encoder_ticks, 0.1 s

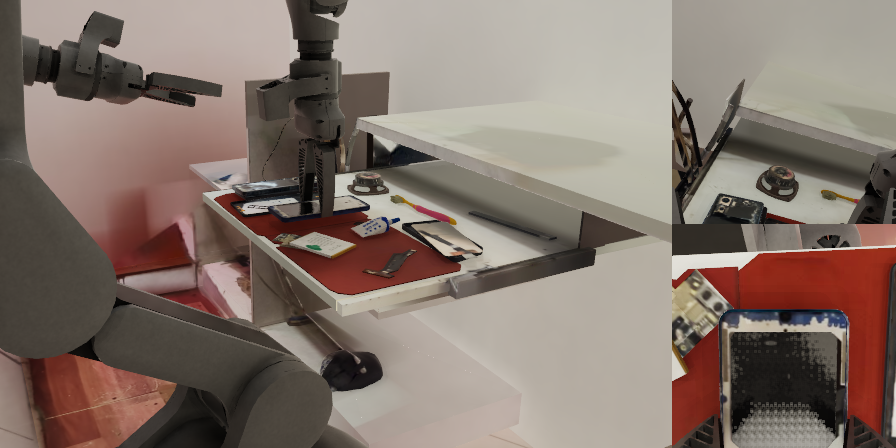R joints 15 2 -127 -65 16 20 60, 488 68 38, 0 -1 -100, 17 99 -1, 73. L joints 158 12 -18 -160 -36 13 0, 372 244 205, 96 -13 -26, -6 -96 26, 119. Camera -140 -875 389, 55 77 -33, 82 -58 0
2221,2069,599,1305,2226,2278,2728,73,3843,2181,1838,227,1633,2196,2053,119

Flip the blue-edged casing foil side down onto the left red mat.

2239,2027,611,1272,2245,2284,2714,68,3830,2201,1832,280,1654,2142,1986,119
